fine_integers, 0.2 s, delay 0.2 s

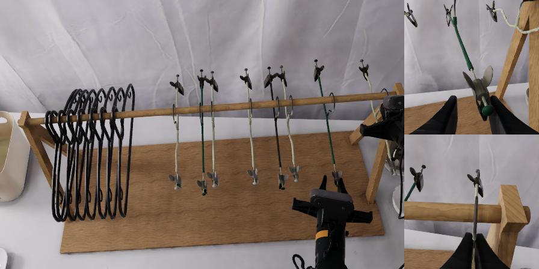R 586 -302 333, 90 16 -40, 17 -99 -1, 2. L 442 -190 243, 98 -13 -13, -13 -99 -2, 28. Camera 10 -1 1075, 55 12 -83, 10 -99 -8
58611,-30241,33325,-25444,-2082,-16589,232,44157,-18977,24281,23045,-1705,20234,2792

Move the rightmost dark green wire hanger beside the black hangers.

58613,-30224,33326,-25444,-2084,-16591,0,44290,-17180,24805,23258,-854,20611,2162
